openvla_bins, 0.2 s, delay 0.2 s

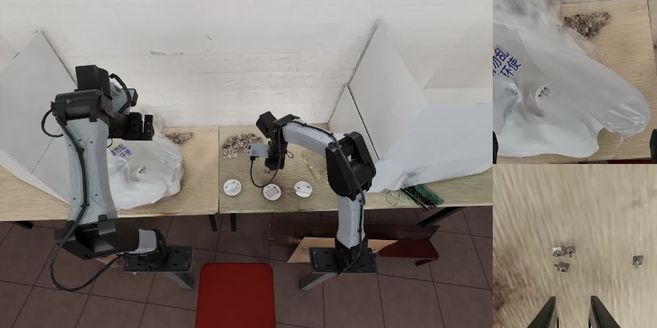R 100 7 976, -5 49 87, 15 -86 49, 22. L -315 -90 714, -2 6 100, 100 1 2, 98. Camera 867, 3 -54 -84

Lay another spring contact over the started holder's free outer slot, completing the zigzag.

128 131 132 125 129 127 59 128 128 128 128 128 128 255
